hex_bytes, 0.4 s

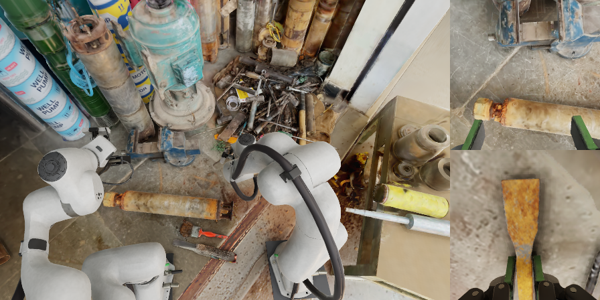R 73 1197 519, 0 100 -1, 30 1 95, 17. L -422 810 404, -4 87 48, 100 1 7, 85. Camera 1213, -1 88 48, 100 2 0

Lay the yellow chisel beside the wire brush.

8137A83E9800800800FFF800800800800800800003
